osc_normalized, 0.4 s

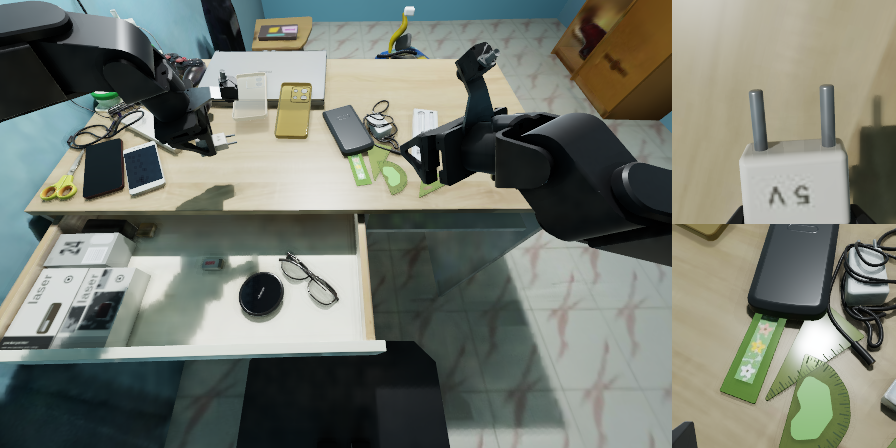R 519 -110 153, 71 41 -57, 50 -87 0, 70. L 583 264 88, 18 -13 -97, -94 -30 -14, 33. Base. Camera 220 26 423, 50 0 -87, 1 -100 0

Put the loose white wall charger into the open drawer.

[0.000, 0.000, 0.000, 0.000, 0.000, 0.000, -0.44, -0.357, -0.091, -0.034, -0.004, 0.011, 0.000, 0.71, 0.000, 0.000, 0.000]
